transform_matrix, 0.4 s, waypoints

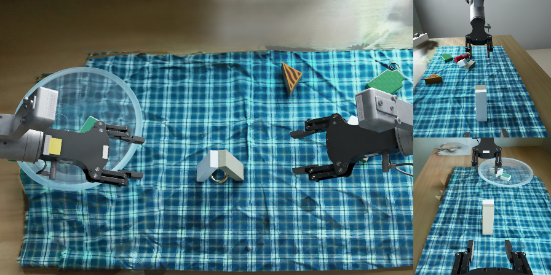R 383 -126 120, 5 88 -48, 100 -6 0, 48. L 398 128 110, -7 -88 -46, -100 8 0, 50. Camera 146 -8 865, 34 3 -94, -6 -100 -5
right matrix: 0.030 0.998 0.054 0.383 0.478 -0.062 0.876 -0.126 0.878 -0.001 -0.479 0.120; gripper: 0.048
left matrix: -0.032 -0.997 -0.072 0.398 -0.460 0.079 -0.884 0.128 0.887 0.004 -0.461 0.110; gripper: 0.050

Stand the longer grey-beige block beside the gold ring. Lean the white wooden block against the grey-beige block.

right matrix: 0.033 0.998 0.062 0.383 0.477 -0.070 0.876 -0.134 0.878 0.001 -0.478 0.124; gripper: 0.049
left matrix: -0.036 -0.998 -0.060 0.403 -0.462 0.070 -0.884 0.136 0.886 -0.004 -0.463 0.115
